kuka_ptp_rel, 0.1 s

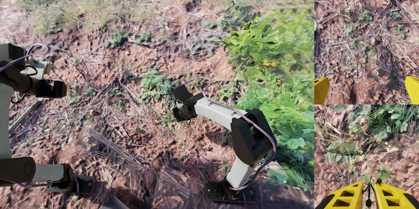R joints 34 102 69 -38 5 16, 332 -139 101, 31 11 -94, 30 -95 -1, 13. L joints 12 78 99 -84 5 10, 278 392 346, 47 1 -88, 2 -100 -1, 94. Camera -122 -43 880, 56 3 -83, 5 -100 0

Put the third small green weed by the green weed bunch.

R: PTP_REL {A1 1.71, A2 1.15, A3 1.29, A4 0.06, A5 0.06, A6 0.12}
R: GRIP(0.0)
